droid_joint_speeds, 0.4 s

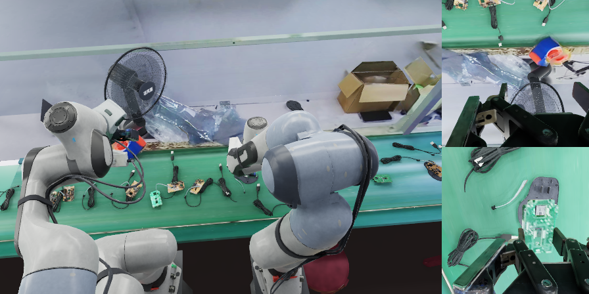R joints 12 -5 -5 -161 -4 156 110, 374 -176 76, 1 -1 -100, 99 -16 1, 42. L joints 4 -62 6 -158 2 125 9, 352 288 404, 47 1 -88, 1 100 1, 88. Camera -194 -30 1113, 56 -2 -82, -7 -100 -3

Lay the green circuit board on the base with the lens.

[0.01, 0.14, -0.01, 0.02, -0.01, 0.12, 0.00, 0.97, 0.00, 0.00, 0.00, 0.00, 0.00, 0.00, 0.00, 0.00]
